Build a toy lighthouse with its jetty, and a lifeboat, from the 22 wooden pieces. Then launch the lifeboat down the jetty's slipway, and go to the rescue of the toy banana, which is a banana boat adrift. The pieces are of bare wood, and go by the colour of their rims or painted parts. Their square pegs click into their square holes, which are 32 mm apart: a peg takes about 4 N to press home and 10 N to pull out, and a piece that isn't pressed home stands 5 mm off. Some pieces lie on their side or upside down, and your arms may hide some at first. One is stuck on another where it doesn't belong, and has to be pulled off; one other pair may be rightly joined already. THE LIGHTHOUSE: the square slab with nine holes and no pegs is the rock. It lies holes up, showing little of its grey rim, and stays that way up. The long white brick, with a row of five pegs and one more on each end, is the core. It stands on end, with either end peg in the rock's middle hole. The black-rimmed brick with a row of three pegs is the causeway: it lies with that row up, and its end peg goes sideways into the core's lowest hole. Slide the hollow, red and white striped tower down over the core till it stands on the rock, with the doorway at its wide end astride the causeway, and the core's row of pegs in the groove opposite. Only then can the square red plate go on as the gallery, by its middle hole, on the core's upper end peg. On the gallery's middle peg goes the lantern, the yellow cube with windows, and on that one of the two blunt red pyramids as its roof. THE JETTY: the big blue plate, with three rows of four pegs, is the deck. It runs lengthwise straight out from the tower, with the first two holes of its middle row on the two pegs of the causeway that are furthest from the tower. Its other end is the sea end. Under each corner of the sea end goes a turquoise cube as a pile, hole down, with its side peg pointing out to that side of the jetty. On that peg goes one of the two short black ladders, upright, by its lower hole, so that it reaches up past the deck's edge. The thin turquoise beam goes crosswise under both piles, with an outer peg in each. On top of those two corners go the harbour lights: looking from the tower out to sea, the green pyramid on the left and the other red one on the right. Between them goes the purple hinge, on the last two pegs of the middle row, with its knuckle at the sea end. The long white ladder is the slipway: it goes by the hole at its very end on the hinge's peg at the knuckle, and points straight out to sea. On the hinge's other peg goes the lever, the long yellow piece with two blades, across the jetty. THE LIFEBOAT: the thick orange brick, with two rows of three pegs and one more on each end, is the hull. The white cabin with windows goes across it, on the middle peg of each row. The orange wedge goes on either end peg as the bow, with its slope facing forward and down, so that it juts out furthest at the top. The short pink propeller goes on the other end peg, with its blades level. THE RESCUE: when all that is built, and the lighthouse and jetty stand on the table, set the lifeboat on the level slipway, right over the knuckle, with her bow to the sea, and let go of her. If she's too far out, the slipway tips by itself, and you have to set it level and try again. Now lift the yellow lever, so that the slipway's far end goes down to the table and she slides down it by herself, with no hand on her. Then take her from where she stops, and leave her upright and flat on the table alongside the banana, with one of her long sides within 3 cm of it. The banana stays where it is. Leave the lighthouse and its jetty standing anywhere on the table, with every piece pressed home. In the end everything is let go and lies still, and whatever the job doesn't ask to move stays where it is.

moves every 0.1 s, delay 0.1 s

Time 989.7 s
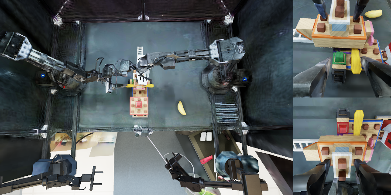C579 R487720329474597498501499400046 L475730315588548496501489401039

R500461498499500506500 L505495466493514509500
R509453505499499506500 L502496472495512511500
R516450513499499507500 L499497477497511511500
R516457514499500506500 L498497484498507509500
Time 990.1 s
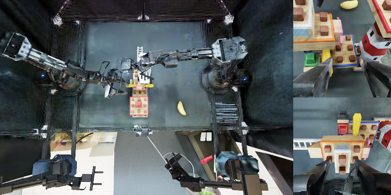C579 R491712330474597498503499400046 L474729303579558479487482403039

R522471522499501505500 L497498489499506510500
R527484524499500503500 L496496493500504511500
R529487525499500503500 L496496495501503510500
R530490524499501504500 L495495501505502510500
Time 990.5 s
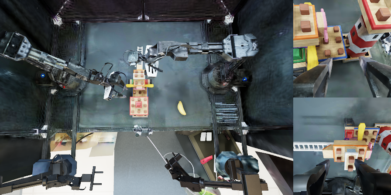C579 R500707337474597498502499400046 L471730299568568473484478404039

R532493523499501504500 L495494504506502510500
R531495520499500503500 L495494505506501510500
R532497519499500503500 L495493510505498509500
R534500518500500503500 L496491514506496508500
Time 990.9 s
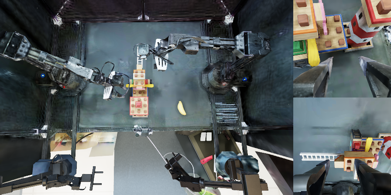C579 R511708345475597498503499400046 L468730301558578477485483403039

R532500517500501504500 L496491516507496508500
R530501514500501504500 L496489518507495507500
R527504511499501503500 L497489519506494506500
R523503509499501503500 L498490518505494504500
